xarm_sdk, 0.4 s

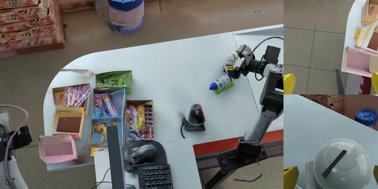R 413 -517 82, 71 57 -42, 62 -78 -3, 94. L 273 450 309, 48 2 -88, 0 -100 -2, 94. Camera -209 122 1504, 38 -12 -92, -31 -95 0
right.set_servo_cartesian([413.2, -517.0, 81.9, -176.4, -65.4, 35.0])
right.set_gripper_position(843)
left.set_servo_cartesian([272.8, 450.2, 308.9, -178.6, -28.4, -0.4])
left.set_gripper_position(850)

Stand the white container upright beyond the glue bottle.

right.set_servo_cartesian([376.1, -548.8, 145.3, -178.1, -65.9, 36.9])
right.set_gripper_position(850)
left.set_servo_cartesian([272.7, 450.2, 308.9, -178.6, -28.4, -0.4])
